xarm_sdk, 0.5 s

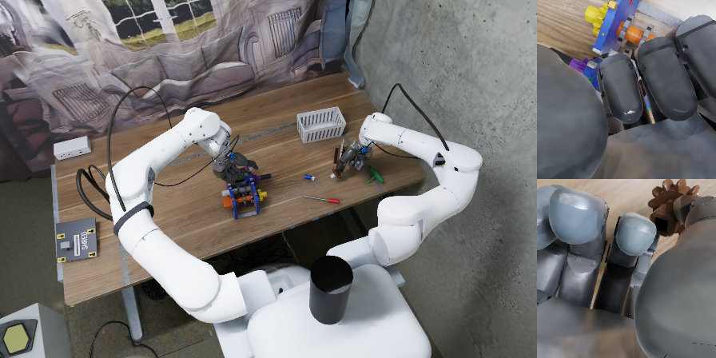R 463 -374 83, -29 59 -75, -25 71 66, 17, tips -46 -152 230, -45 -179 230, -8 -128 156, 13 -124 144, 20 -139 139. L 492 -8 207, -43 -64 -64, 32 56 -77, 65, tips -63 136 228, -61 211 227, -16 144 139, 0 148 130, 17 150 127. Camera -195 170 1238, 52 -19 -83, -34 -94 0
right.set_servo_cartesian([463.2, -374.4, 82.5, 139.0, -3.2, -157.6])
right.set_gripper_position(149)
right.move_thumb(-45.7, -152.4, 229.6)
right.move_index(-45.0, -178.7, 229.6)
right.move_middle(-8.1, -128.0, 156.0)
right.move_ring(12.7, -124.2, 144.1)
right.move_little(20.2, -139.3, 139.1)
left.set_servo_cartesian([491.9, -8.0, 207.0, -130.0, -2.1, 147.9])
left.set_gripper_position(585)
left.move_thumb(-63.1, 135.9, 227.6)
left.move_index(-61.4, 211.4, 226.7)
left.move_middle(-16.4, 143.7, 138.7)
left.move_ring(0.4, 147.9, 129.7)
left.move_little(17.3, 150.3, 126.5)

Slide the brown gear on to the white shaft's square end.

right.set_servo_cartesian([474.6, -317.8, 78.3, 131.5, 1.2, -157.6])
right.set_gripper_position(0)
right.move_middle(-8.1, -128.0, 155.9)
left.set_servo_cartesian([488.7, -10.4, 201.3, -131.5, -1.5, 147.5])
left.set_gripper_position(607)
left.move_thumb(-62.9, 136.2, 227.6)
left.move_index(-61.1, 210.9, 226.8)
left.move_ring(0.4, 147.9, 129.8)
left.move_little(17.3, 150.3, 126.6)
